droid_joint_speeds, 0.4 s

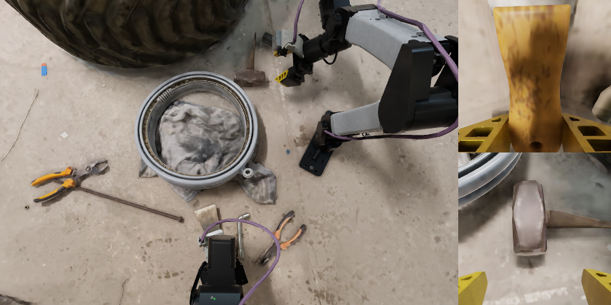R joints -53 77 41 -46 -43 -79, 223 -409 83, 61 33 -72, 49 -87 1, 73. L joints -61 74 35 -49 1 -19, 87 141 20, 0 -3 -100, -66 -75 2, 35. Camera 158 -4 723, 10 -18 -98, -87 -50 0

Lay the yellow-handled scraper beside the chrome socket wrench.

[-0.02, -0.01, -0.02, 0.01, 0.00, 0.01, 0.21, 0.01, 0.01, 0.00, 0.01, 0.01, 0.01, 1.00]
